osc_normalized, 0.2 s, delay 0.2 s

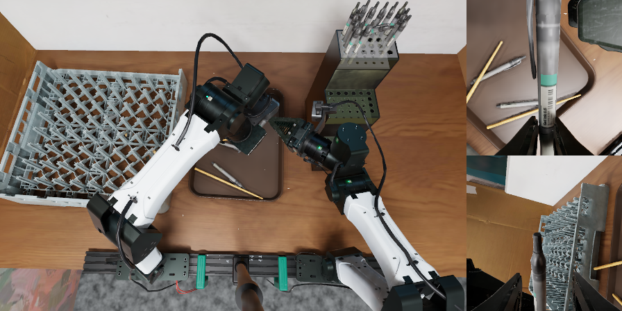R 332 -73 272, 59 79 -16, 15 -30 -94, 33. L 299 -9 259, 17 -28 -94, -69 -72 9, 10. Camera 24 19 906, 34 1 -94, 2 -100 -1

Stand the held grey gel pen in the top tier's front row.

[0.000, 0.000, 0.000, 0.000, 0.000, 0.000, 0.29, -0.029, -0.032, 0.000, 0.003, 0.001, -0.029, 1.00]
